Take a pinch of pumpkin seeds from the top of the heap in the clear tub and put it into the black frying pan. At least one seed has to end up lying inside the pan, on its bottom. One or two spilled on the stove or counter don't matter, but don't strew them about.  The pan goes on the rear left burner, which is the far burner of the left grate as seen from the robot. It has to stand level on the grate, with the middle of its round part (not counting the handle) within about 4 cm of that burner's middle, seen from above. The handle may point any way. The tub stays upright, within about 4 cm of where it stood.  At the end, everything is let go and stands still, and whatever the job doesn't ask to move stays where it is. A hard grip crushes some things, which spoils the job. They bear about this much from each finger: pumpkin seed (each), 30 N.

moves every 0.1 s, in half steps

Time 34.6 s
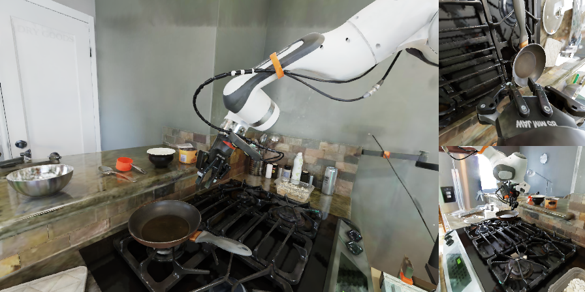C512 R488560384459588474430452448040e597456329

R511502499494500496500
R509502500494500496500
R509502500494500496500
R507502501
hold
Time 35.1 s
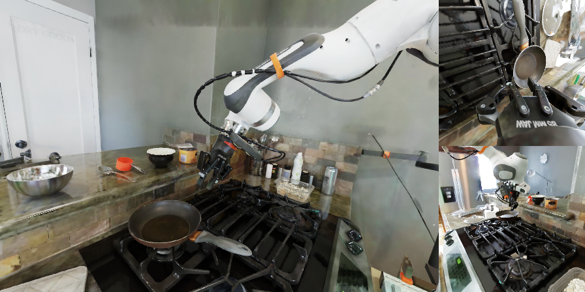C512 R490561383461587472429452449040e598456329

hold
R495498503
R495498503
R495498503
R495500503
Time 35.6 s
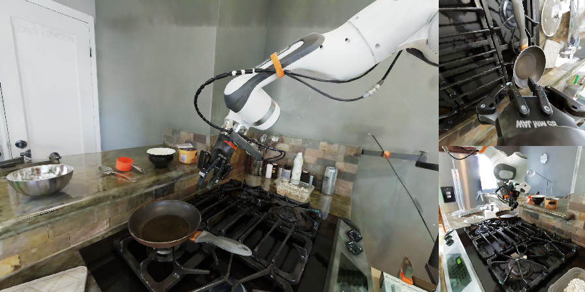C512 R490560383461587471429451449040e598456329

R496502502
R496504502
hold
hold
hold
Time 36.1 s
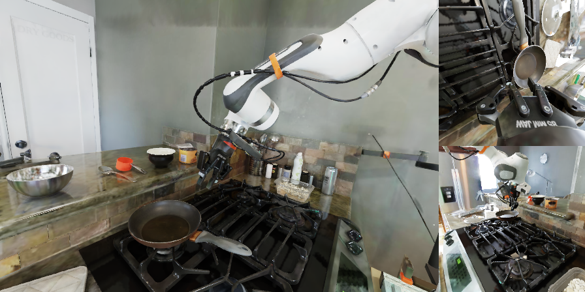C512 R489561384461587471429451449040e597457329

hold
hold
hold
hold
hold
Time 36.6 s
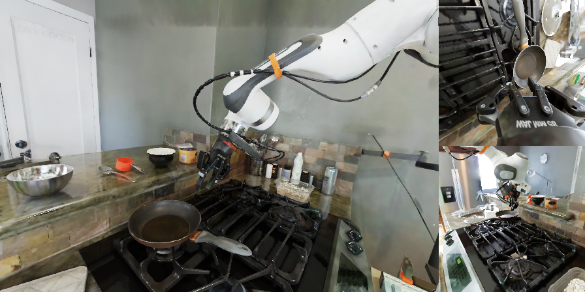C512 R489561384461587471429451449040e597457329

hold
hold
hold
hold
hold
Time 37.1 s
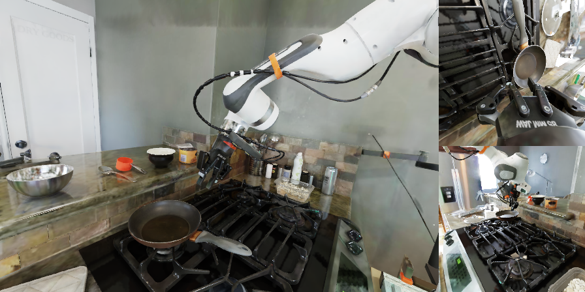C512 R489561384461587471429451449040e597457329

hold
hold
hold
hold
hold
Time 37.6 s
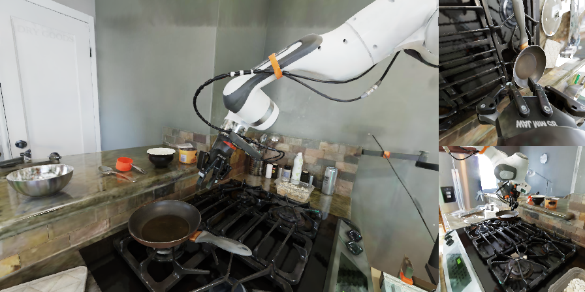C512 R489561384461587471429451449040e597457329

done
